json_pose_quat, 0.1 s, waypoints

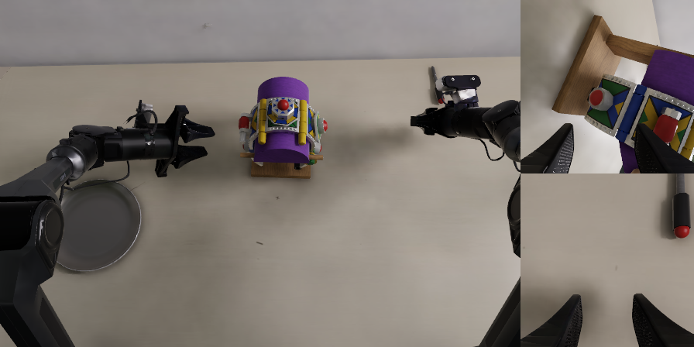R 522 -342 55, 54 24 -81, 12 -97 -21, 37. L 434 136 122, 32 -80 -51, 37 -39 84, 44. Camera 10 -1 872, 43 3 -90, 1 -100 -3
{"right": {"position": [0.522, -0.342, 0.055], "rotation": [0.119, -0.950, -0.025, -0.288], "gripper": 0.037}, "left": {"position": [0.434, 0.136, 0.122], "rotation": [0.493, 0.831, 0.252, 0.045], "gripper": 0.044}}

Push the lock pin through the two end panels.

{"right": {"position": [0.548, -0.375, 0.057], "rotation": [0.072, -0.945, -0.016, -0.319]}, "left": {"position": [0.434, 0.137, 0.122], "rotation": [0.488, 0.836, 0.248, 0.047], "gripper": 0.046}}
